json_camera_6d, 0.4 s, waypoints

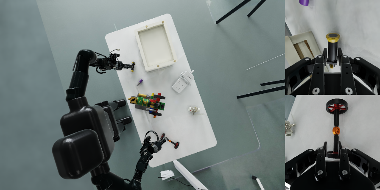R 182 361 1337, 61 -18 77, -42 76 50, 30. L -91 -236 1401, 74 -4 67, -67 -13 73, 27. Camera 1414, 0 -4 -100
{"right": {"position": [0.182, 0.361, 1.337], "rotation": [0.676, 0.628, -0.387, -0.417, 0.758, 0.501], "gripper": 0.030}, "left": {"position": [-0.091, -0.236, 1.401], "rotation": [-0.059, 0.991, 0.117, -0.673, -0.126, 0.729], "gripper": 0.027}}

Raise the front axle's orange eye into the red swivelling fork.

{"right": {"position": [0.182, 0.361, 1.337], "rotation": [0.675, 0.627, -0.389, -0.416, 0.758, 0.502], "gripper": 0.030}, "left": {"position": [-0.094, -0.237, 1.392], "rotation": [-0.061, 0.991, 0.115, -0.681, -0.126, 0.722], "gripper": 0.035}}
